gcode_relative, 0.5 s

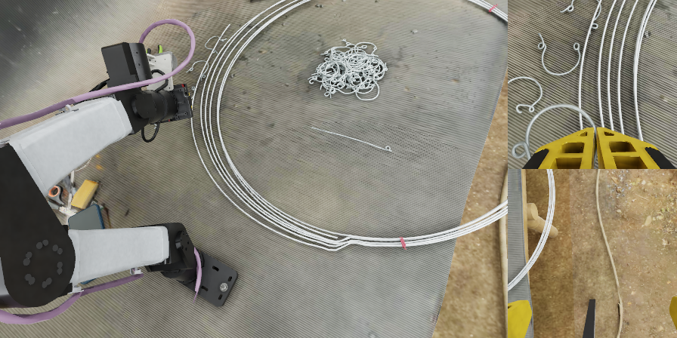R 276 -336 306, 46 0 -89, -1 -100 0, 94. L 289 466 97, 58 34 -74, 50 -87 -1, 1. Camera 53 14 568, 29 40 -87, 47 -85 -24

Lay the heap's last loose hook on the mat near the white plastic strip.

T2 G91 G1 X-38.2 Y41.4 Z1.3 A0.0 B0.1 C3.6 S0.0
